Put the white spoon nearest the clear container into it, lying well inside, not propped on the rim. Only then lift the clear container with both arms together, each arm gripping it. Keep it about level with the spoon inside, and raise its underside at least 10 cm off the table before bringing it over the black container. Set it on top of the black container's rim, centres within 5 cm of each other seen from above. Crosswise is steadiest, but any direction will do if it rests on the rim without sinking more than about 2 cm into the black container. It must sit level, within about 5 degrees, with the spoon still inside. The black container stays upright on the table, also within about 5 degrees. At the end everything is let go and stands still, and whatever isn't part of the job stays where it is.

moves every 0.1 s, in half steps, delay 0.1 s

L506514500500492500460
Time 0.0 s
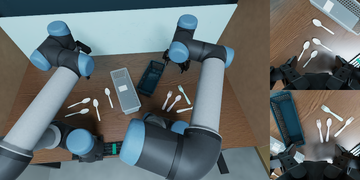C559 R552670386501600500579500438085 L428668376501600499579499439085

L512526503500484500460
L530564506500462498460
L545600509498442496490
L563642511498418496460
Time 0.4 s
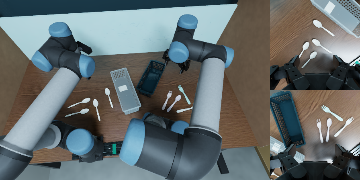C559 R552670386501600500579500438085 L429671377502600500583499444067

L577674514496398494462
L587694515496386494476
L591706515496380494477
L585712512496388494485
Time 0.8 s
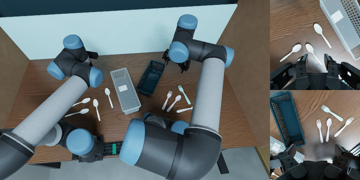C559 R552670386501600500579500438085 L438689379504600501598496480031

L577714510496398494500
L560700504496422496500
L544686501498442496500
L526650496498464498500
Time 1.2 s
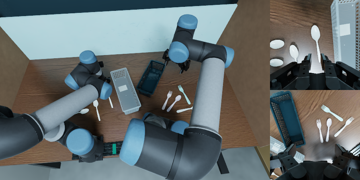C559 R552670386501600500579500438085 L448714382506600502597493522022

L514616495498480500500
L507578492498490500500
L503548492
L499528492
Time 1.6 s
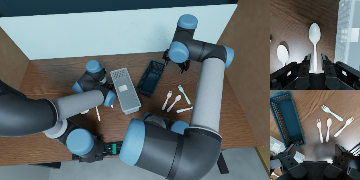C559 R552670386501600500579500438085 L451728382507600503594493533022

L498516494
L498510494
L498508494
L498506494
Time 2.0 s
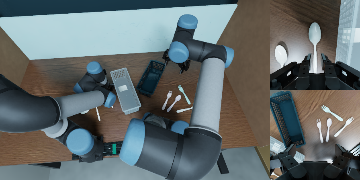C559 R552670386501600500579500438085 L451730382507600503594493534022

L498504494
L498502496
hold
hold
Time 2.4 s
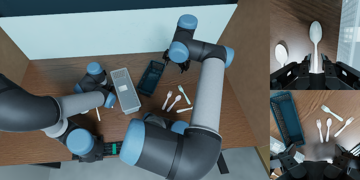C559 R552670386501600500579500438085 L450731381507600502594493534022

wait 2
L502508502
L502516502
L504538502
L504560502
L504564502
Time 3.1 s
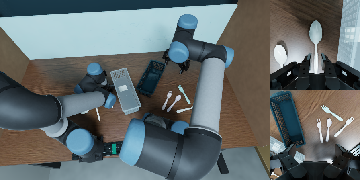C559 R552670386501600500579500438085 L451733381507600502594493534022

L504564502
L504550502
L504538500
L502526500
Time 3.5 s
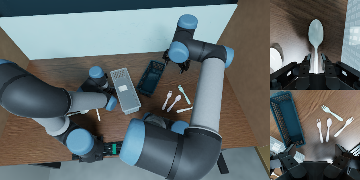C559 R552670386501600500579500438085 L451740381507600502594493534022

L502518500
L500512500500500500478
L500508500500500500478
L500506500500500500478
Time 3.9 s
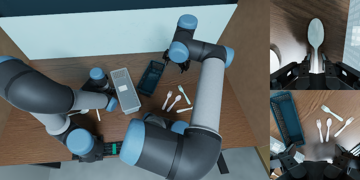C559 R552670386501600500579500438085 L451743381507600502594493534022

L500504500
L500504500500500500489
L500504500500500500492
L498502500500500502492
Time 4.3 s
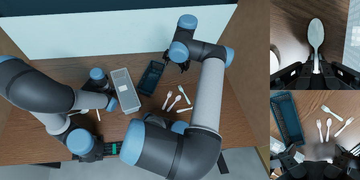C559 R552670386501600500579500438085 L452743381507600503594493534008

L498502498500500502492
L498502498
L498502498
L498502498
L498502498
L498502498
L498502498
L498502498
L496492498
L496480498
L494444498
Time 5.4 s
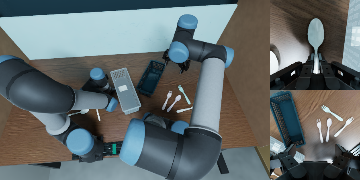C559 R552670386501600500579500438085 L452743381506600503594493534008

L494410498
L498368502
L502336504
L525338514
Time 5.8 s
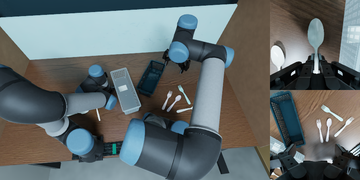C559 R552670386501600500579500438085 L451734381506600502594494534008

L547346522500500502492
L588388537500502506492
L623426551497504508492
L642460559497504510492
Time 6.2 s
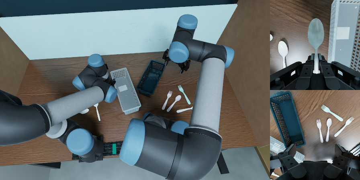C559 R552670386501600500579500438085 L456717383505600501594495534008

L650484561497504510492
L629496552497504508492
L605502542500502506492
L570502529
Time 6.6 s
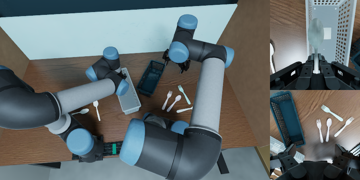C559 R552670386501600500579500438085 L472714389501600500595499532008

L543500519
L523498512
L512498507
L506498504
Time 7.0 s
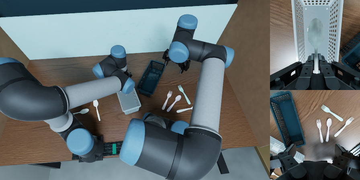C559 R552670386501600500579500438085 L479714392500600500595500532008

L504498504
L504498504
L502498504
hold
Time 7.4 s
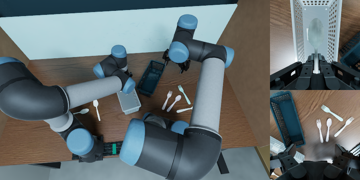C559 R552670386501600500579500438085 L479714392500600500595500532008

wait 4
L498514498
L498530498
L498568498
L498604498
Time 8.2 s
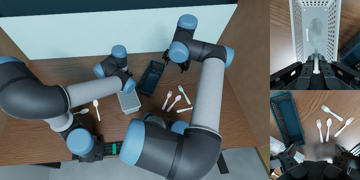C559 R552670386501600500579500438085 L480715393500600500595500532008

L498626498
L498636498
L496616496
L496592496
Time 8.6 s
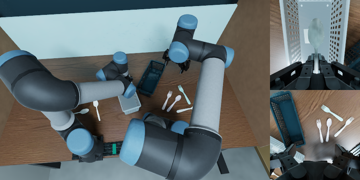C559 R552670386501600500579500438085 L480728393500600501595500532008

L496562496
L496540496
L496524496498500500514
L496512496498500500512
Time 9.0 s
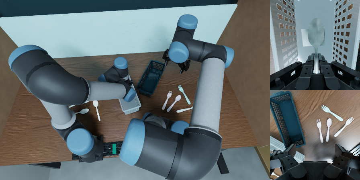C559 R552670386501600500579500438085 L480737393500600501595500532008

L496508496498500500512
L496504496498500500512
L496504496500500500506
L498502498
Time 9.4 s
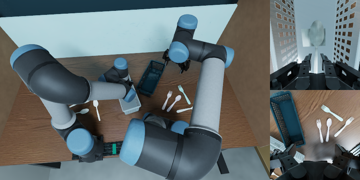C559 R552670386501600500579500438085 L480738393500600500595500532020

hold
hold
hold
hold
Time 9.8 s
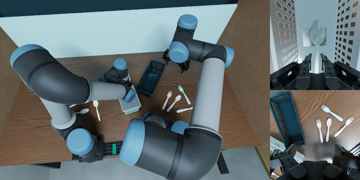C559 R552670386501600500579500438085 L479738392500600500595500532020

R488508493500504500460 L500488500
R475516486500506500460 L500478500
R442536466500516500460 L495454508502510500500
R412556447500524500490 L493432516502522500500
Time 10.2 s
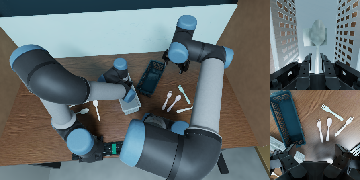C559 R551671385501600500578500437078 L479737392500600500595500532020

R375578427500534500461 L483416535506548496500
R348594410500542500477 L472408550508572495500
R331606399500548500487 L459410569513598493509
R322614392500550500487 L450416584517618491509
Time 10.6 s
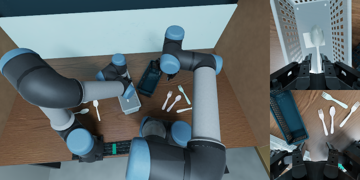C559 R538679378500600500569499428039 L477729395501600501599499516020

R316616388500552500500 L445426596519632491511
R314618386500552500500 L442434604519642489511
R320620388502550500500 L445446614521646490506
R326624391502548500500 L447458624521648490500
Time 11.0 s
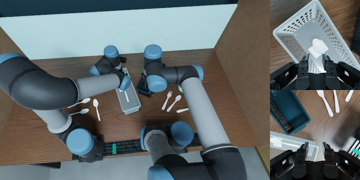C559 R516693365500600499552499415032 L471721405506600506593496465029

R355624407502540500500 L451470625519642489500
R381624423500534500500 L455478625519636491500
R420606446500522500500 L464486606515612491500
R450588466500514500500 L472490584513588493500
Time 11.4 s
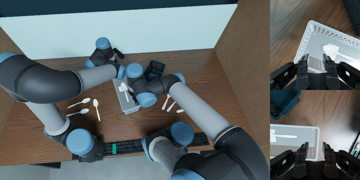C559 R498708354500600500537500407032 L465717419514599507560497420032

R473560480500508500500 L482494557508556495500
R487538491 L489496535506534496500
R492520495 L495496520502518498500
R496510498 L497496512502508500500
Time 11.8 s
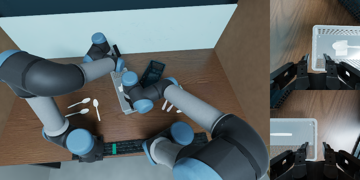C559 R493716351500600500532500405032 L462717427518598506534500406032

R498504500 L500496506
R498502500 L500498504
L500498504
hold
